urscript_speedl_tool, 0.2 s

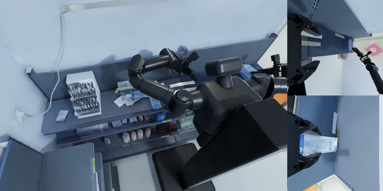R 996 916 963, -20 71 67, 96 0 29, 75. L 408 817 813, 72 67 16, 24 -2 -97, 102. Camera 1027, 0 80 60, 100 0 0

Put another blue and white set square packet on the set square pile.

speedl(in_tool([0.000, 0.000, 0.000, 0.01, 0.00, -0.01]), a=5) # right
rq_move(101) # right
speedl(in_tool([-0.040, -0.079, -0.039, 0.09, 0.01, -0.02]), a=5) # left
rq_move(1) # left
